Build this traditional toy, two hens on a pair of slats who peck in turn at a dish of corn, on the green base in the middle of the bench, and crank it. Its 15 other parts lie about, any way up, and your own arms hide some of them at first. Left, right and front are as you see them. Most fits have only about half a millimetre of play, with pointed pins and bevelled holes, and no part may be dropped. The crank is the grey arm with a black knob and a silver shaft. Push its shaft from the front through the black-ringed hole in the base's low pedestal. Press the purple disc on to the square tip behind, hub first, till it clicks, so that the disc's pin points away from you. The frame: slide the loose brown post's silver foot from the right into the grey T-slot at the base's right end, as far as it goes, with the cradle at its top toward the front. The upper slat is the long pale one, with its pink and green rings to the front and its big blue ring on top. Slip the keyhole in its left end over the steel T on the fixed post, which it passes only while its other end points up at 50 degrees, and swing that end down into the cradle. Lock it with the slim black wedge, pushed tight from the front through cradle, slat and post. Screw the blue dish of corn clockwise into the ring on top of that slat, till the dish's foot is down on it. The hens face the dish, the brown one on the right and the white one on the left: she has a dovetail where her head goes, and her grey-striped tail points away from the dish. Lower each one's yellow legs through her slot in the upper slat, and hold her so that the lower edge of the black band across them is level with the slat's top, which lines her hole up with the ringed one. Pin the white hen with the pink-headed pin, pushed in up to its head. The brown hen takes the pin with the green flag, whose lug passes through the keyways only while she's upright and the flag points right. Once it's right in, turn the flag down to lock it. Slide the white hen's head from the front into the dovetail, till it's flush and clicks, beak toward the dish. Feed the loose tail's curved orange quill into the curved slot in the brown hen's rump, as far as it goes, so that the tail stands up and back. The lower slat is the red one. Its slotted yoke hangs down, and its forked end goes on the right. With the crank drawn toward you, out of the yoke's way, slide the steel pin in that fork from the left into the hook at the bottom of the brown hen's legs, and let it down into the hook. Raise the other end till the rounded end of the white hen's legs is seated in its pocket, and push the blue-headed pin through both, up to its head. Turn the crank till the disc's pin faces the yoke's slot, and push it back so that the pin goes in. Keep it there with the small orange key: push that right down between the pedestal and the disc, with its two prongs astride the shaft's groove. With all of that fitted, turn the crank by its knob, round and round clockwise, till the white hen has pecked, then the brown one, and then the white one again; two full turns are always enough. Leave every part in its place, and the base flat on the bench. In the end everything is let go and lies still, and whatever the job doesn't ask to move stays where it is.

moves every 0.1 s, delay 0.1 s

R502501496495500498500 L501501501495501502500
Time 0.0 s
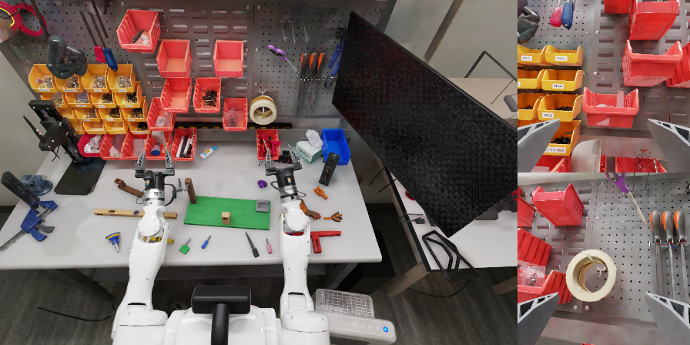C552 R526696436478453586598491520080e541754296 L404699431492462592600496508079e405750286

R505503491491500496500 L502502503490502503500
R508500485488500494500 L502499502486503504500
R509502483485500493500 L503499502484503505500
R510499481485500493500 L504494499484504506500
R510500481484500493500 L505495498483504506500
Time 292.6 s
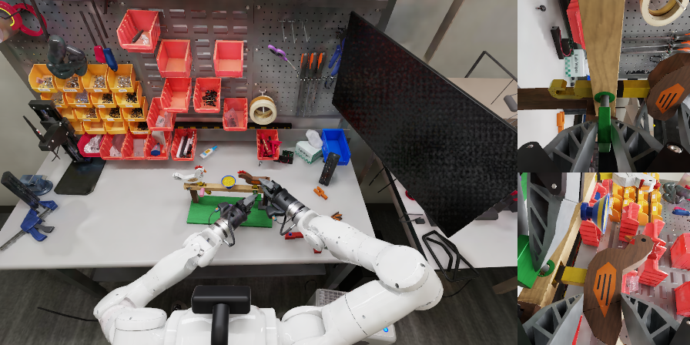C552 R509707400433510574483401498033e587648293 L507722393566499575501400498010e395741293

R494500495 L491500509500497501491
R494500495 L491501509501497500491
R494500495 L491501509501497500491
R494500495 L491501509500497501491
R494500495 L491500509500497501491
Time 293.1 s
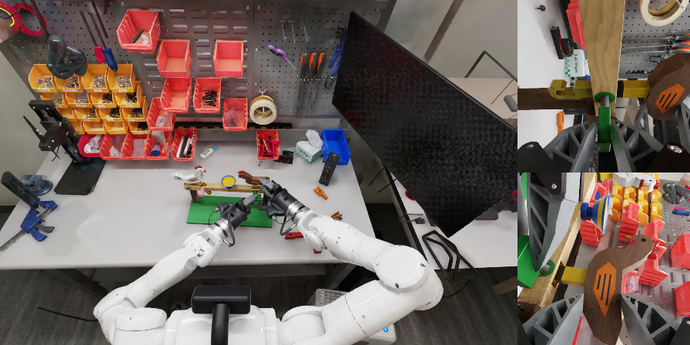C552 R509707400433510574483401498033e587648293 L507722393566499575501400498010e395741293

R494500495 L491500509500497501491
R494500495 L491501509500497500491
R494500495 L491501509500497500491
R496500497 L494500506501499499491
R498500499 L496500503501501498491
R500500500499499501490 L497500501501502498491
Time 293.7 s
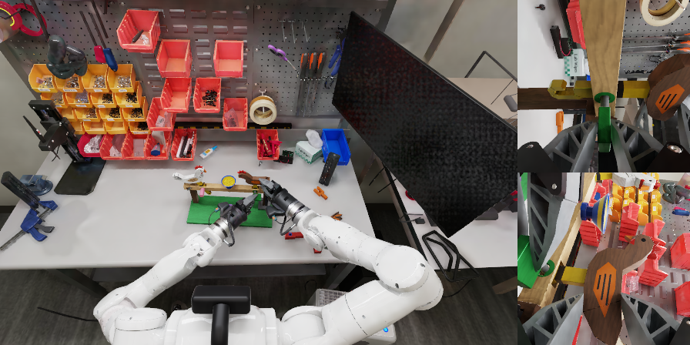C552 R509707400433510573483401498033e587648293 L507722393567498574500400498010e395741292

R501500501 L499500499500502498491
hold
L499500499
hold
hold
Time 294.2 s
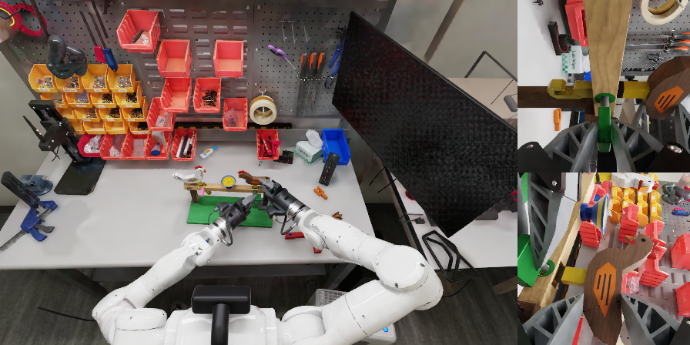C552 R509707400432510573484401499033e587649293 L507722393569497573498400498010e394741292

L499500500
L499500501
L499499502500500498491
L499499502500500496491
L499500503500500501491
L499501503500499506491
L498500503501499502491
L498499503501500496491
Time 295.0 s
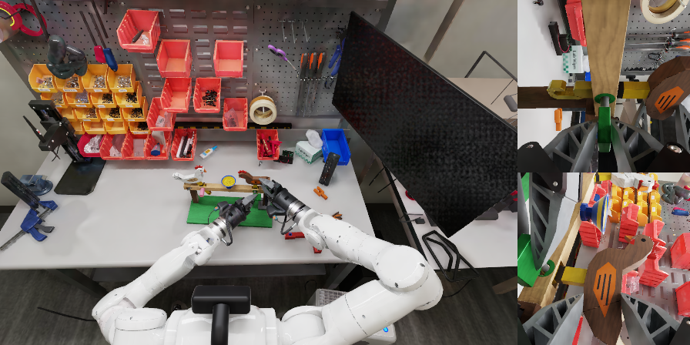C552 R509707401432510573484401499033e587649293 L507722393569498572499400498010e394741292

L498500503500500498491
L498500504500499502491
L499500504
L499500503
L498500503
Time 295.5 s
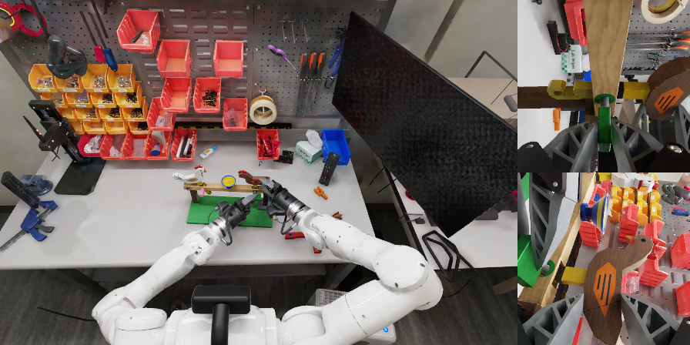C552 R509707401432510573484401499033e587649293 L507722393569497572498400497010e394741292

L498500503
L498500503
L498500503
L498500503
L498500503
L498500503
L498500503
L498500503
L498500503
L498500503
R500499500499500500490 L499500502500499499491
R501499501499499501490 L500499501499499498491
L500499501499499496491
L499499502500500496491
L499500502500500496491
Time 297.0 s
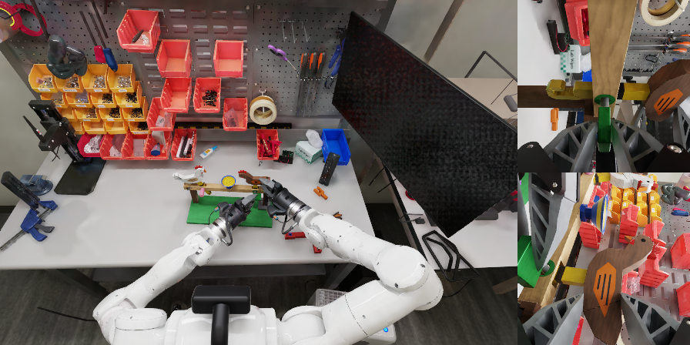C552 R509707401431511572485401500033e588649293 L507722393569495572494400498010e395742291

L499499502500499496491
hold
L499500502
L499500502500500502491
L499500502500500503491
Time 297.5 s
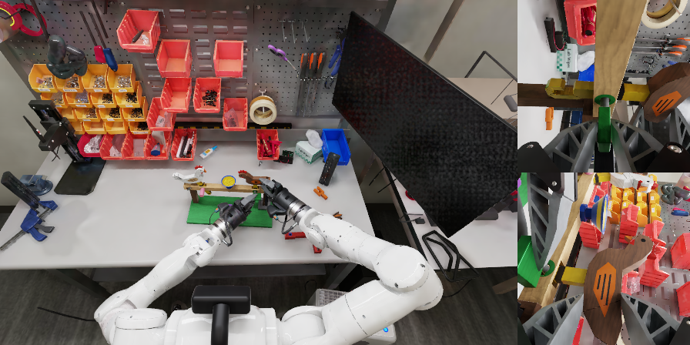C552 R509707401431510572485401500033e588649293 L507722393568492573491400498010e395743290

L499500502500500504491
L499500502501500504491
L499500502501500503491
hold
hold
